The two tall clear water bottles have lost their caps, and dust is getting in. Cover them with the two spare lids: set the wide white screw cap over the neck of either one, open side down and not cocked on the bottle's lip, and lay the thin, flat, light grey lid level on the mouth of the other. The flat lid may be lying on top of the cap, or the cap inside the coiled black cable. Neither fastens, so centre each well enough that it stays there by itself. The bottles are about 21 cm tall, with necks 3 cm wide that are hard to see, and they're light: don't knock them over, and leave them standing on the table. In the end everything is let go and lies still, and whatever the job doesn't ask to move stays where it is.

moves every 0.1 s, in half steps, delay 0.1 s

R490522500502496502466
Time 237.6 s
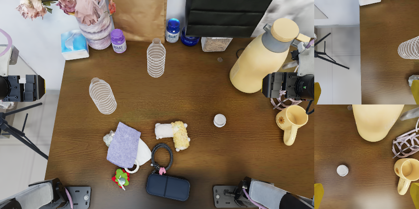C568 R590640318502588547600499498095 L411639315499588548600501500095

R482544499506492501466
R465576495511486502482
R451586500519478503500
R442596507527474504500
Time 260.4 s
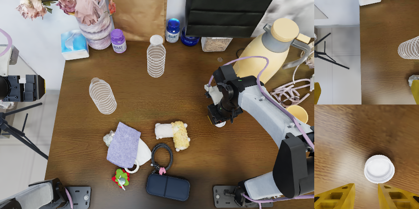C568 R559700314501600500593499537025 L411639315499588548600501500095

R501500492
R501500492
R501500492
R501500492
R501500492
R501500494
hold
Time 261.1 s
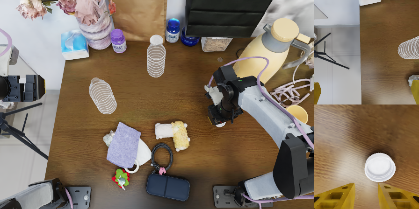C568 R559700313501600499593500537025 L411639315499588548600501500095

hold
hold
R500516498
R500530500
R500530502
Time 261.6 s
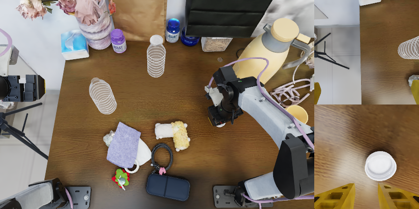C568 R560701312501600498593500537025 L411639315499588548600501500095

R498530511
R496532515
R498534512
R498534512
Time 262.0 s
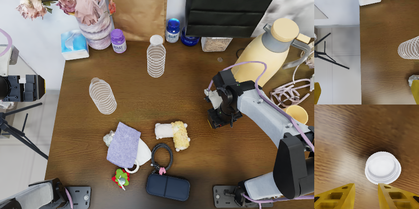C568 R560705311501600498593500537025 L411639315499588548600501500095

R498532512
R498530512
R498528511
R498526511
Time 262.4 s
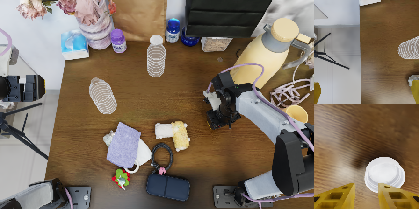C568 R560708311501600498593500537025 L411639315499588548600501500095

R498524511
R498520511
R499516508
R499514508
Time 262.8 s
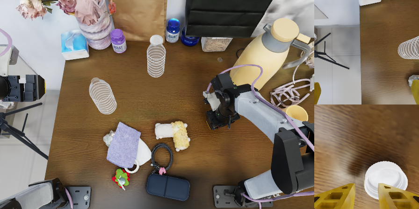C568 R560709312501600499593500537025 L411639315499588548600501500095

R499514506
R499514506
R499514504
R499514504
R499514504
R499512506
R499512506
R499510504
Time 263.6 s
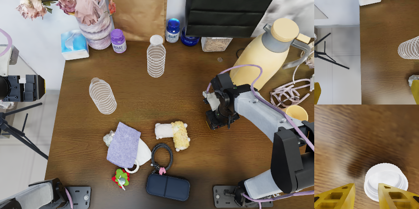C568 R560710312501600499593500537025 L411639315499588548600501500095

R499508504
R499508504
R499508504
R501508504
R501508504
R500506502
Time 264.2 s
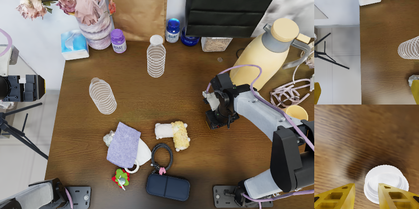C568 R559710312501600499593500537025 L411639315499588548600501500095

R500504502
R500504502
R500504502
R500504502
R500504502
R500504502
R500504502
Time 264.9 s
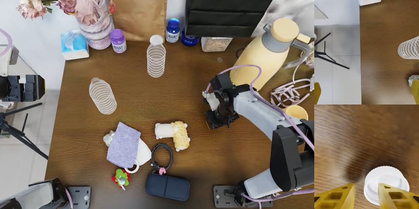C568 R559711312501600499593500537025 L411639315499588548600501500095

hold
hold
hold
hold
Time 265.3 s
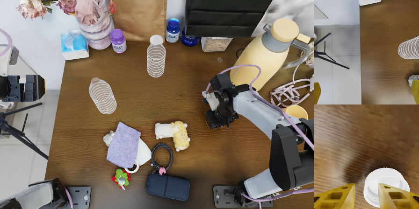C568 R559711312501600499593500537025 L411639315499588548600501500095

R500500500500500500495
R500500500500500500495
R500500500500500500494
R500500500500500500494
R500500500500500500494
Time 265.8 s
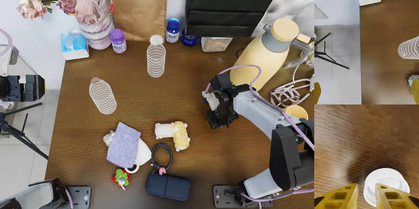C568 R559711312501600499593500537018 L411639315499588548600501500095

R500500500500500500494
R500500500500500500495
R500500500500500500495
R500500500500500500495
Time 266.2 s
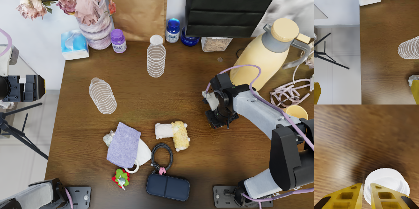C568 R559711313501600499593500537007 L411639315499588548600501500095

R500500500500500500495
hold
hold
hold
R500500500500500500507
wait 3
R500472500502500502500
R500446500505498503500
R486418498517488520500 L524500500498502490472
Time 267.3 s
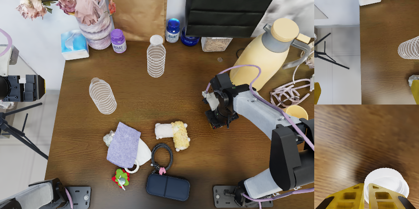C568 R559711312501600498593500537004 L411639315499588548600501500095

R470392503532480535500 L547502501497502478472
R447390500544472548500 L585504499496504460486
R432406491545466554500 L615504498492506447500
R419424485545462556500 L637506496490506435500
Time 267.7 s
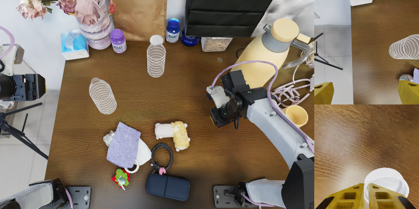C568 R556696312484598514589508545004 L418639315508587548600492498067

R410426492548462559500 L647510493486504427500
R405418499554460562500 L651510494484504424500
R403408503557460564500 L654498498488502423500
R399402504559460564500 L654486502493502420500
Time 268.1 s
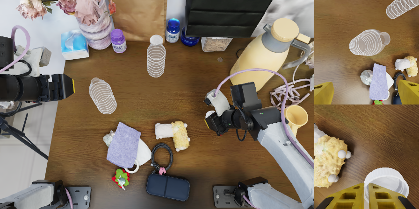C568 R545688309456585529577519561004 L440643314538584540592461495067

R397398504561458565500 L655482504495502420500
R397396502561458565500 L653478508495502420500
R401390500563460567500 L654474512495502420500
R401382500564460569500 L652472516495502418500
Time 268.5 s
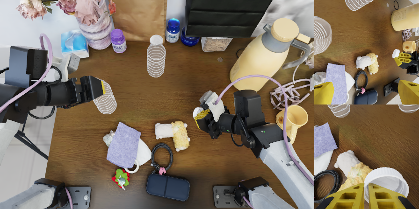C568 R532679307429561536558522578004 L463646313565568534573431497067

R404374497566460571500 L650472517497502417500
R413372498563464567500 L647476519499502415500
R420374494561466563500 L645476520503502415500
R438386494553474552500 L619486520505502418500
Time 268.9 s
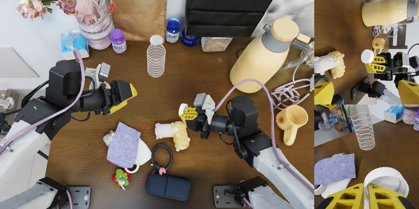C568 R519670307410529533538516591004 L486652312585544528545411503067

R452394491548478545500 L595498521506502422500
R472412492536486533500 L559498517507500432500
R485430492526492524500 L534490511511500440500
R493450491519494515500 L517464505515502455500
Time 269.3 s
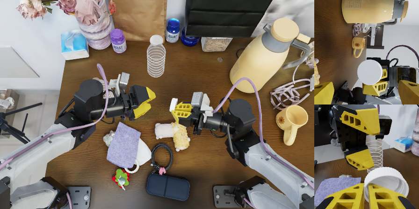C568 R513661307404508527528507596004 L500662314594521527519402510067

R494464491512496510500 L509442503519502467500
R494472491509496507500 L504440499521502476500
R495476493507498507500 L501460496514502486500
R495476493507498507500 L501478496509502491500
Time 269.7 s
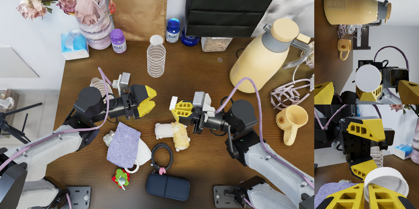C568 R513658307404505526527504596004 L501659316596506529505400505067

R495476493507498507500 L501488496505502495500
R495478493507498505500 L501490494503502495500
R495480495505498505500 L501494494
R497482494505498505500 L501494494
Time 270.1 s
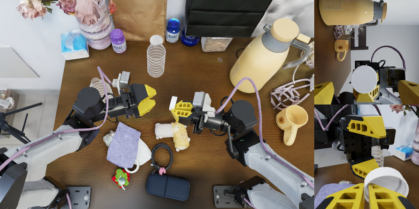C568 R512658306403504526526504596004 L501657316596504529503400503067

R497482496505500505500 L501494494
R497482496505500505500 L501494494
R497486496 L501494494
R499486496 L501494496
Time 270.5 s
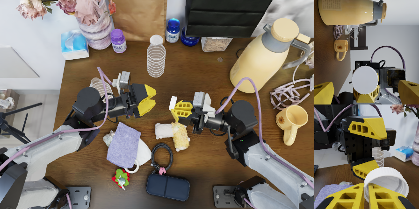C568 R512657306403503526526503597004 L501657316596504529503400503067

R500486498 L501496496
R498486498 L501498496
R498486498 L501496496
R498486498 L501498496
R498486498 L501498496
R498486498 L501498496
R500488498 L501498496
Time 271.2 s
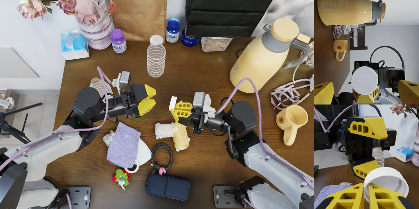C568 R512657306403502525525503597004 L501657316596503529502400503067

R500490500 L501498496
R500492500 L501498496
R502494500 L501500496
R502494500
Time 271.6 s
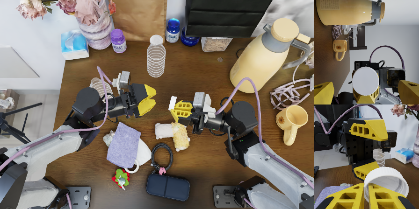C568 R512656306403502525525503597004 L501656315596503529502400502067

R502494500
R502494500
R502494500
R502494500 L514502496
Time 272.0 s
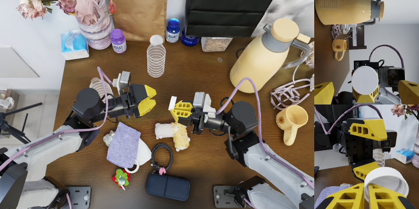C568 R512656306403501525525503597004 L501656315596502528502400502067

R502494500 L527500494
R502494500 L541500491
R500496502 L544496499
L537488506504494499500
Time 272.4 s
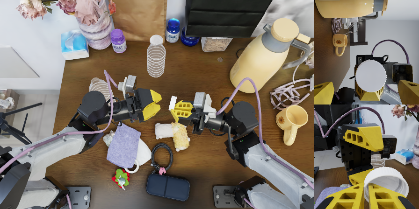C568 R512655306403501525525502597004 L506658311597504524503400503067

L530480513506492497500
L525480514506492497500
L523482515504492497500
L521482515504494497500
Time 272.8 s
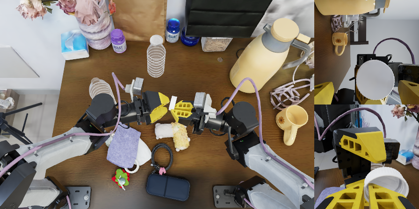C568 R512655306403501525525502597004 L511659310597504524503400503067

L521482515504494497500
L520482513504494497500
L516484512504494497500
L514484512504494497500
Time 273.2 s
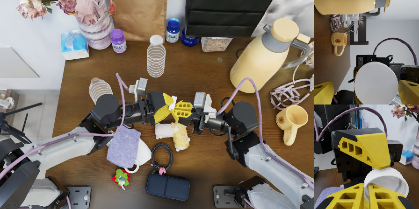C568 R512655306403501525525502597004 L514658310597504524503400503067

L512484514504494497500
L510482515504494497500
L506482515504494497500
L504482515504494497500
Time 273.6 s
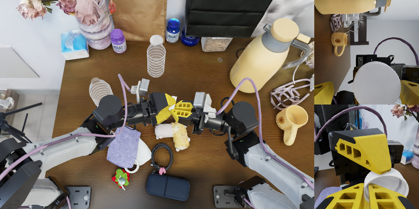C568 R512656306403501525525502597004 L515659309597504525503400503067

L504482514504496497500
L504482514504496497500
L504482514504496497500
L504482514504496497500
L504482514504496497500
L504482514504496497500
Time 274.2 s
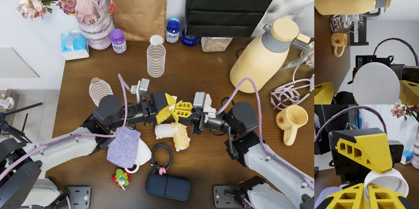C568 R512656306403501525525502597004 L515658310597504525503400503067

L502486512
L501496508
L499502504
L498504502
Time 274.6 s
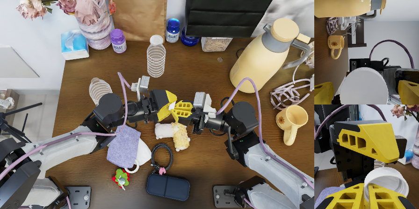C568 R512656306403501525525502597004 L516656311596502526502400501067

L500504502
L500504502
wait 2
L500502502500500502495
L500502500500500500495
L500502500500500500494
L500502500500500500494
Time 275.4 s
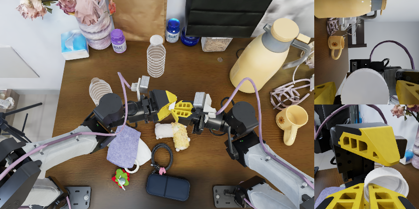C568 R512656306403501525525502597004 L516656311596502527502400502062

L500502500500500500494
L498500500500500500494
L498500500500500500494
L498500500500500500494
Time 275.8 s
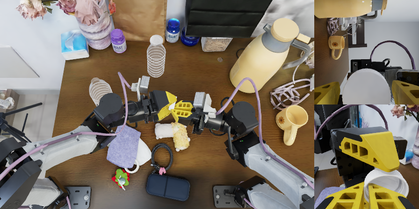C568 R512656306403501525525502597004 L516656311596502527502400502053

L498500500500500500494
L498500500500500500494
L500500500500500500494
L500500498500500500494
